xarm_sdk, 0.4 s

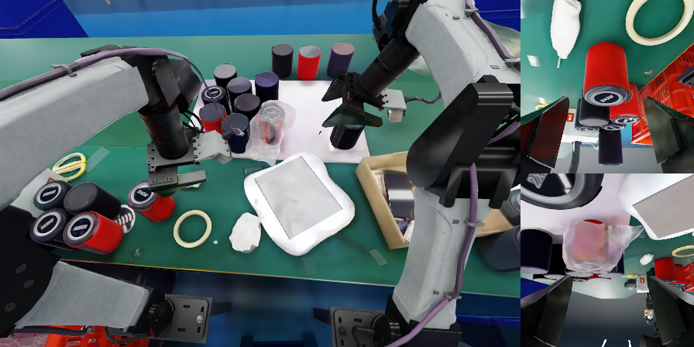R 455 -129 164, 2 37 -93, -100 8 1, 87. L 268 237 143, -5 13 -99, -95 -31 1, 86. Camera 45 -6 546, 50 8 -86, 7 -100 -5
right.set_servo_cartesian([454.7, -129.2, 164.1, 179.3, 21.8, -95.1])
right.set_gripper_position(847)
left.set_servo_cartesian([267.7, 237.4, 143.4, 179.4, 8.0, -72.2])
left.set_gripper_position(838)

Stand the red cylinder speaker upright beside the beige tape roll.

right.set_servo_cartesian([454.7, -129.2, 164.0, 179.2, 21.8, -95.2])
right.set_gripper_position(850)
left.set_servo_cartesian([268.1, 236.9, 147.7, 179.9, 6.6, -72.4])
left.set_gripper_position(850)
